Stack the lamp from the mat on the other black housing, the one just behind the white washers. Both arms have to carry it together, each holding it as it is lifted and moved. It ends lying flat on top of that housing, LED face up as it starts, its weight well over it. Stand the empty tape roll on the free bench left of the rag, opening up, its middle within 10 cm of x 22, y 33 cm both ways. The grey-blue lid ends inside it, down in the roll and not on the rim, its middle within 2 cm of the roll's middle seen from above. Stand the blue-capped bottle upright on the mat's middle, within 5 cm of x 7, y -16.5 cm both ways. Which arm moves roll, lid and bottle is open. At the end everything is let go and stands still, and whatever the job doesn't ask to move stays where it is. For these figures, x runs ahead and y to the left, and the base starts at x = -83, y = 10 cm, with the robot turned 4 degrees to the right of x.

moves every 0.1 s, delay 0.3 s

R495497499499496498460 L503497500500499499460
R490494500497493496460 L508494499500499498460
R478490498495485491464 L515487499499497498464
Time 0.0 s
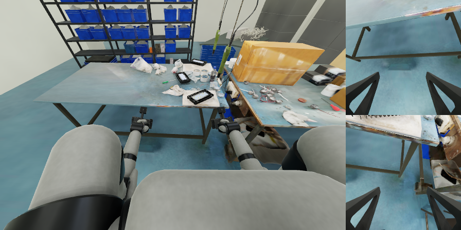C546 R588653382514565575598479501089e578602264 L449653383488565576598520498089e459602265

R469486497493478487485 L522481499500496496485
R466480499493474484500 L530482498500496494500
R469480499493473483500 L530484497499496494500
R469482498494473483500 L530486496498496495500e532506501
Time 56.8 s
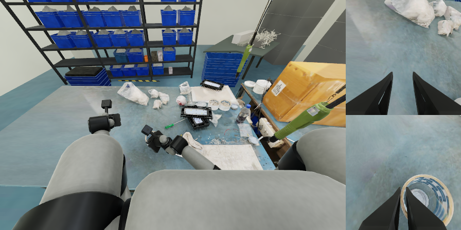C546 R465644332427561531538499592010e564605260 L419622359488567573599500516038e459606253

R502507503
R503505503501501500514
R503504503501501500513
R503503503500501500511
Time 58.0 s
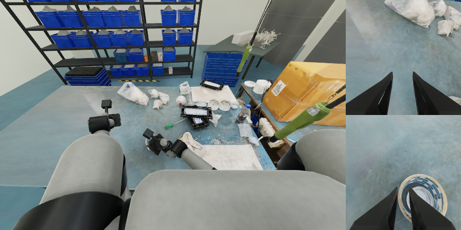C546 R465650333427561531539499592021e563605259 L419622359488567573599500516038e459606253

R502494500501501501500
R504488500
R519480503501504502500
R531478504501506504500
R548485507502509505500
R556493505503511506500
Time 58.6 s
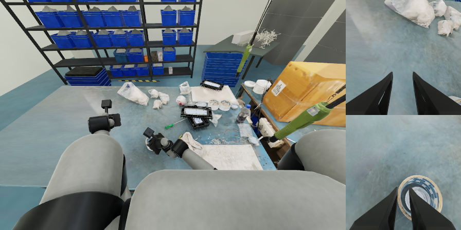C546 R467646333427559533540499591021e565605257 L419622359488567573599500516038e459606253

R560498504504512507508
R558500503503511507508
R557503504503511507515
R557503505505512507511
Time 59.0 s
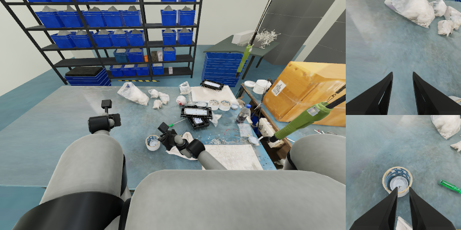C546 R486639338428551547553498585023e575606248 L419622359488567573599500516038e459606253

R556504505505513506515
R554504505504513505510e512495476
R553502508504514505516e509496481
R554500511504514504511
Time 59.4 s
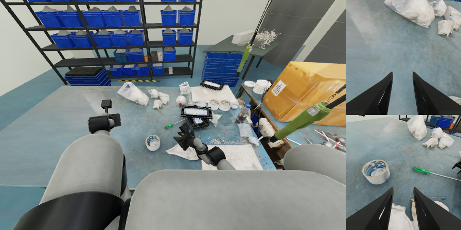C546 R510639342433540562568499574040e583605235 L419622359488567573599500516038e459606253

R553502511504515504515
R552502511504516504510
R552504512502518503516
R552501514503518503511
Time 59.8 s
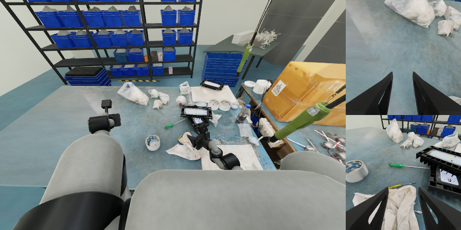C546 R533638346445531577581498558059e585604227 L419622359488567573599500516038e459606253

R551500516503519502516
R551502516502519502510
R549501516502519502510
R551499518503520501505
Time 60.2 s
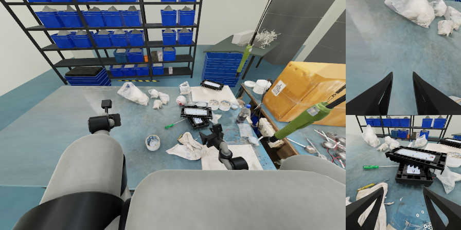C546 R555639352465526590593499536078e582605224 L419622359488567573599500516038e459606253

R550497519503520501500
R550494521503520501500
R551494520503520501500
R550494520502520501500
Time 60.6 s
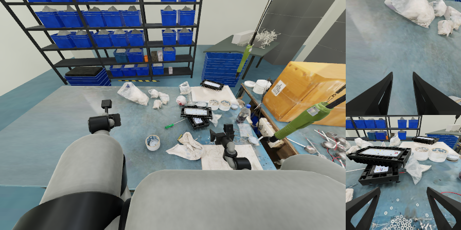C546 R576642357491524597600499509089e577607227 L419622359488567573599500516038e459606253

R550493520502520500500
R550492520502520500500
R548492519501519500500e479501538
R546491518501519500500e477499541
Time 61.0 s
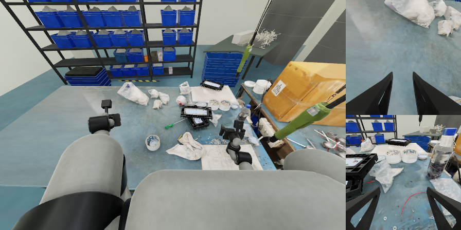C546 R598641363519522596598499480089e572609236 L419622359488567573599500516038e459606253

R530492515501513502500
R518493512501508502500
R509495507500504500500e491498514
R503499503e490499508
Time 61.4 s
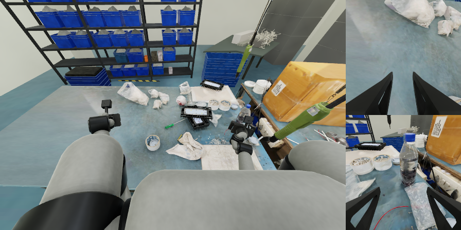C546 R617639369544521587589499455089e566610248 L419622359488567573599500516038e459606253

R496500504
R497499503
R498499503
R498499503
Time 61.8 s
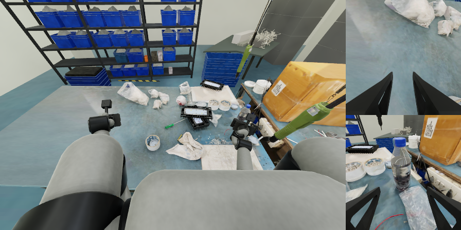C546 R622638370550520584586499449089e564609254 L419622359488567573599500516038e459606253

R499499503
R499499502
hold
hold
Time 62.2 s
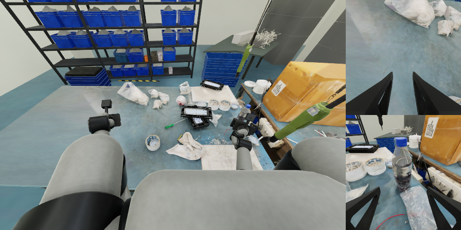C546 R621638371549521585586499450089e564609254 L419622359488567573599500516038e459606253

hold
R503502506
R507503513
R513502523501499500500
R516500530e504485539
R517498531e505482541
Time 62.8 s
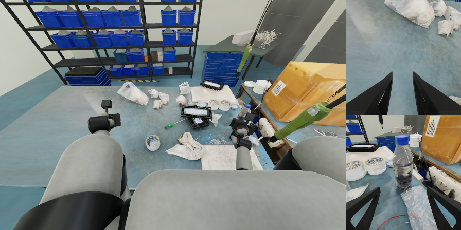C546 R622639372549522584587499450089e564608257 L419622359488567573599500516038e459606253

R513497530
R508497528
R511496524
R514494516
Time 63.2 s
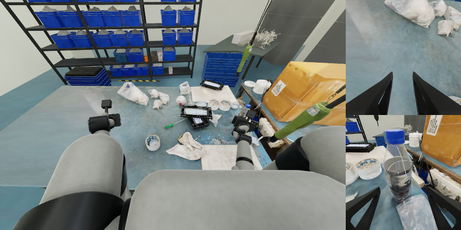C546 R628642382549522584587499450089e567603269 L419622359488567573599500516038e459606253

R510494512
R506494507501500500460
R505497502500500500460
R505498500501500500466
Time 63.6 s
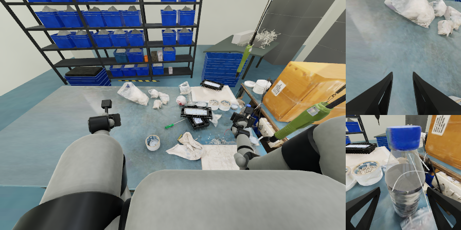C546 R630643390548522585587499451089e572595281 L419622359488567573599500516038e459606253

R503500499500501500487e497497504
R503500499500501500488e496498503
R501500500500500500488
R499500501500499500488
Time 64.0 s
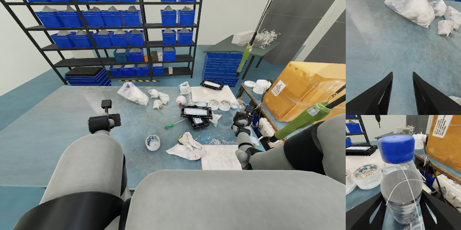C546 R632641391547521585588500452055e573592283 L419622359488567573599500516038e459606253

hold
hold
R499495500
R499491499
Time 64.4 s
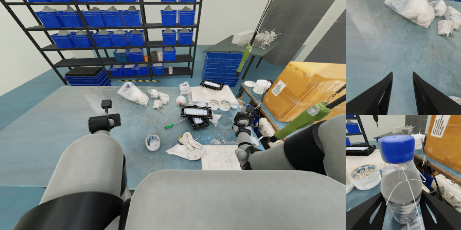C546 R633641391548521585587500451054e572592283 L419622359488567573599500516038e459606253

R495483498501499500490
R491482496501497500490
R481485495501494499490
R472493494500491499490
R461502488500486500490
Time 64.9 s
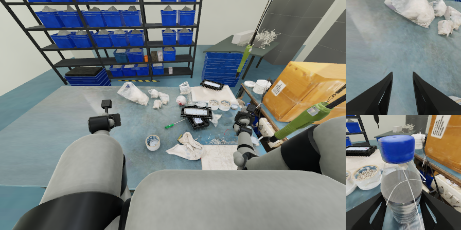C546 R632638390547523585588500452054e569596279 L419622359488567573599500516038e459606253

R458507482500483500490
R458510472499482500490
R460508468499482499490
R464503464500482499490
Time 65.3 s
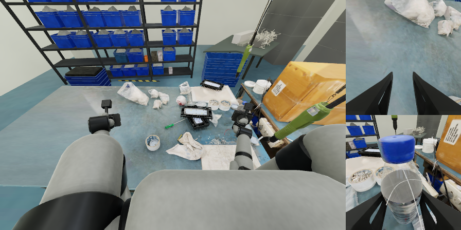C546 R619634388532521592594500467054e565603268 L419622359488567573599500516038e459606253

R465502462500482500490
R465498461501481499490
R466500460500481499490
R467500459500481499490
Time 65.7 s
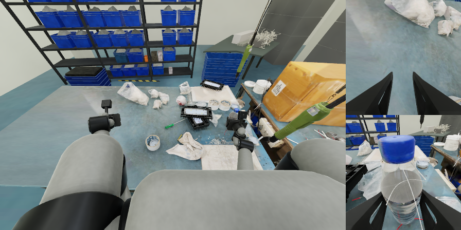C546 R602638376507522597600501492054e563610250 L419622359488567573599500516038e459606253

R468499460501480499490
R470498460501479499490
R473499459500479499490
R481498458501479499490
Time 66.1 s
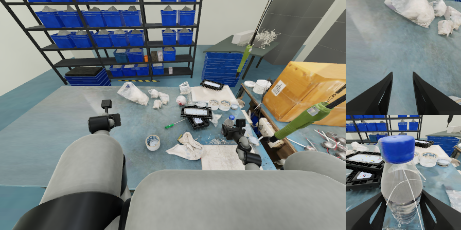C546 R588638360481522596598501520054e565610232 L419622359488567573599500516038e459606253

R484498457501479499490
R492497456501478499490
R497496455501478499490
R507497456501479498490
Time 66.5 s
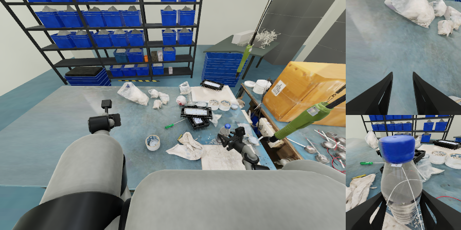C546 R576638344452522585587502549054e570608219 L419622359488567573599500516038e459606253

R509498457500480499490
R512499461500482499490
R513500464500484499490e512493495
R511504472500487499490e509496499
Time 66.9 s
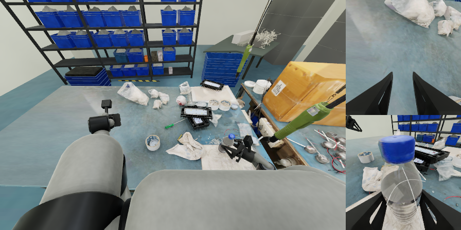C546 R575637326428521566568501573054e578603212 L419622359488567573599500516038e459606253

R509506479501491499490
R505507488501495500490
R504507493501497500490
R502506497e512495501
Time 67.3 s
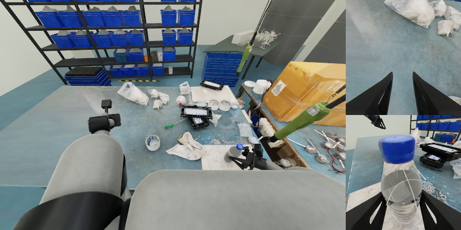C546 R579639313416522550551501586054e583601210 L419622359488567573599500516038e459606253

R501502501e514494501
R501502501
R502502500
R502502501500501499536
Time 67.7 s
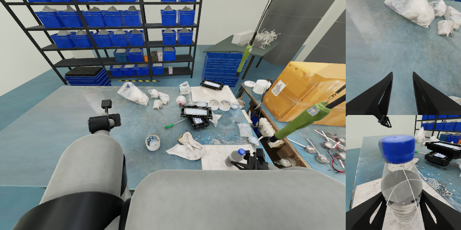C546 R580641309414521546547501588054e585600211 L419622359488567573599500516038e459606253

R502502501500501499536
R501501501500501500528e506497500
R500501500500500500508e506497500
R501500500
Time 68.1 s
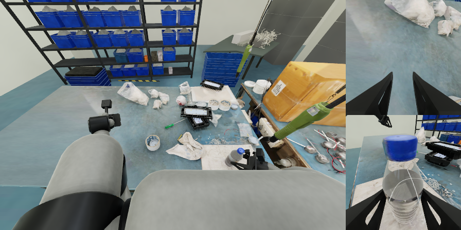C546 R580641310414521546547500588072e587599211 L419622359488567573599500516038e459606253

hold
hold
hold
R506500497
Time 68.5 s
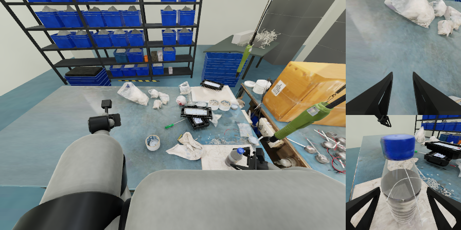C546 R580641310414522546547500588089e589598211 L419622359488567573599500516038e459606253

R513499493
R524495487
R534491482
R529492484e515488494
R519494488e515488495
R509497493
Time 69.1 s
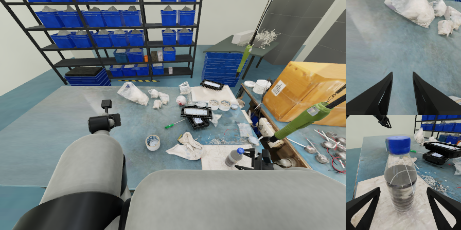C546 R587640307414521546547500588089e590597210 L419622359488567573599500516038e459606253

R505500497
hold
hold
hold
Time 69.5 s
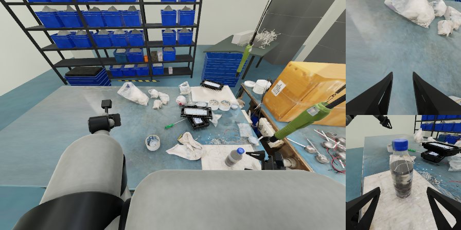C546 R594638303414521546547500588089e594594209 L419622359488567573599500516038e459606253

hold
hold
hold
hold
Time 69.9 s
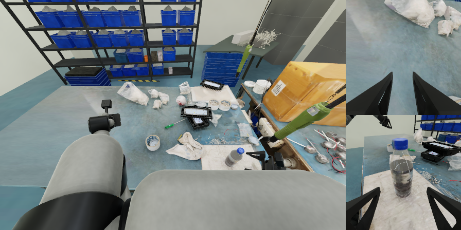C546 R594638303414521546547500588089e594594209 L419622359488567573599500516038e459606253

hold
hold
hold
hold
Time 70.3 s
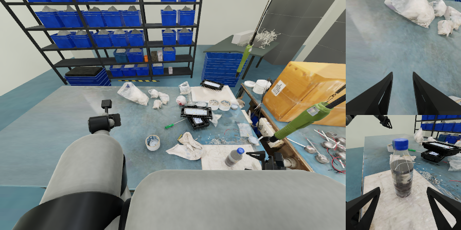C546 R594638303414521546547500588089e594594209 L419622359488567573599500516038e459606253

hold
hold
hold
hold
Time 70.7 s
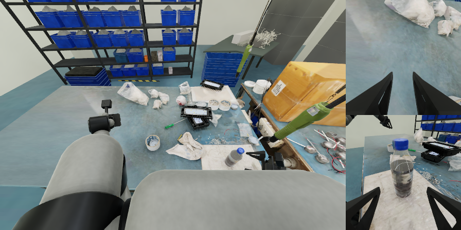C546 R594638303414521546547500588089e594594209 L419622359488567573599500516038e459606253

done
